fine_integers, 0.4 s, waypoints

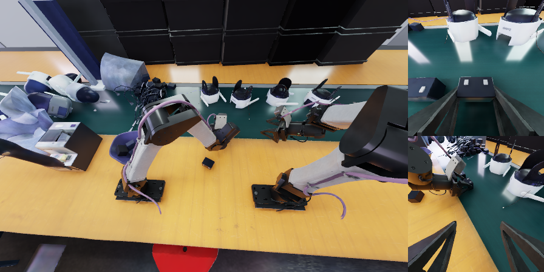R 279 -267 115, 45 73 -51, 85 -52 0, 72. L 353 -49 22, 90 1 -44, 0 -100 -3, 52. Camera -93 -5 594, 54 5 -84, 5 -100 -3
27908,-26660,11520,-20756,-11588,-11762,7230,35269,-4893,2165,-26451,284,-16440,5162

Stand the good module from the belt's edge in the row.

27882,-26640,11520,-20753,-11586,-11732,7274,35476,-5213,2635,-26504,108,-16617,4118
